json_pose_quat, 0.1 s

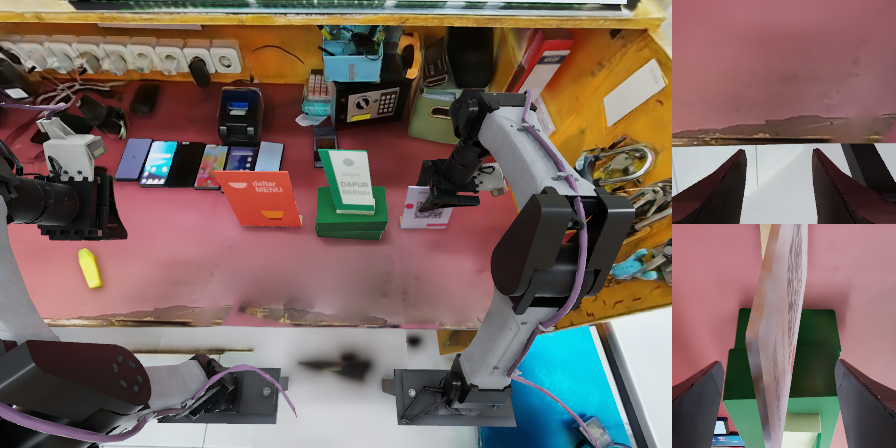R 392 -191 124, -1 5 -100, -100 0 1, 60. L 247 398 231, 42 0 -91, 0 -100 0, 34. Camera 31 12 694, 45 0 -89, 1 -100 1
{"right": {"position": [0.392, -0.191, 0.124], "rotation": [0.013, -0.708, 0.706, 0.020], "gripper": 0.060}, "left": {"position": [0.247, 0.398, 0.231], "rotation": [0.000, -0.977, 0.001, -0.214], "gripper": 0.034}}

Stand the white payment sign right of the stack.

{"right": {"position": [0.391, -0.191, 0.142], "rotation": [0.014, -0.708, 0.706, 0.020]}, "left": {"rotation": [0.001, -0.977, 0.001, -0.214], "gripper": 0.035}}
